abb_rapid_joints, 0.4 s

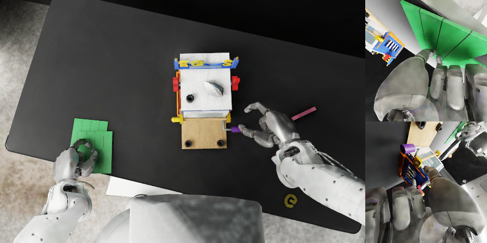R joints 100 -44 -57 93 -44 -44 11, 430 -105 108, 8 72 -69, -99 14 3, 40, tips -49 -71 199, -46 -120 200, -24 -78 96, -5 -82 91, 16 -87 80. L joints -28 -33 77 96 -105 -40 -17, 238 353 17, 54 -26 -80, 41 91 -2, 9, tips -40 86 192, -41 101 192, -25 77 99, -5 79 94, 14 83 85. Camera 245 48 1012, 15 4 -99, 24 -97 0
T_ROB_R: MoveAbsJ [100.1,-43.6,-56.8,93.2,-44.3,-43.6,11.4], vmax, fine, tool0;
T_ROB_R: g_MoveTo 40.0;
T_ROB_R: Set_thumb [-49.2,-70.9,198.8];
T_ROB_R: Set_index [-46.4,-120.3,199.6];
T_ROB_R: Set_middle [-24.3,-77.7,96.4];
T_ROB_R: Set_ring [-4.6,-81.8,91.3];
T_ROB_R: Set_little [16.1,-87.3,80.4];
T_ROB_L: MoveAbsJ [-28.5,-33.1,76.5,96.3,-105.2,-40.0,-16.9], vmax, fine, tool0;
T_ROB_L: g_MoveTo 9.0;
T_ROB_L: Set_thumb [-40.3,85.6,192.0];
T_ROB_L: Set_index [-40.9,101.4,191.8];
T_ROB_L: Set_middle [-25.4,76.8,99.3];
T_ROB_L: Set_ring [-5.3,79.3,94.0];
T_ROB_L: Set_little [13.6,82.9,84.6];

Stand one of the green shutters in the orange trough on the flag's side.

T_ROB_R: g_MoveTo 42.3;
T_ROB_R: Set_ring [-4.6,-81.7,91.3];
T_ROB_L: MoveAbsJ [-28.7,-33.0,76.6,96.3,-105.2,-40.1,-16.7], vmax, fine, tool0;
T_ROB_L: g_MoveTo 10.5;
